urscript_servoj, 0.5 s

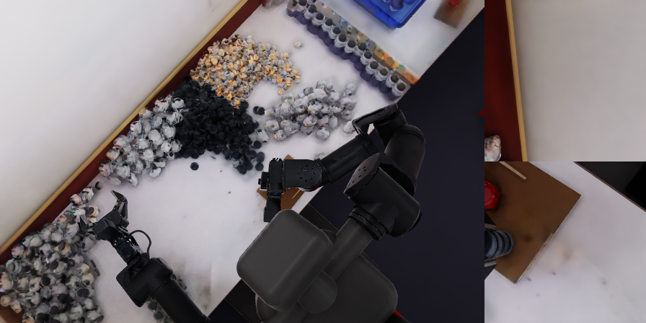R joints -7 -51 68 -125 59 33 75, 205 -164 52, 1 0 -100, 81 59 1, 27. L joints 1 11 -4 -91 8 13 -5, 567 238 168, 96 -13 -24, -15 -99 -3, 107. Camera 175 7 1433, 11 -12 -99, -74 -67 0
servoj([-0.1181, -0.8847, 1.1800, -2.1781, 1.0306, 0.5725, 1.3160]) # right
rq_move(190) # right
servoj([0.0123, 0.1979, -0.0699, -1.5962, 0.1425, 0.2266, -0.0832]) # left
rq_move(0) # left

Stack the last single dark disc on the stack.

servoj([-0.1174, -0.8910, 1.1777, -2.1989, 1.0338, 0.5788, 1.3316]) # right
rq_move(87) # right
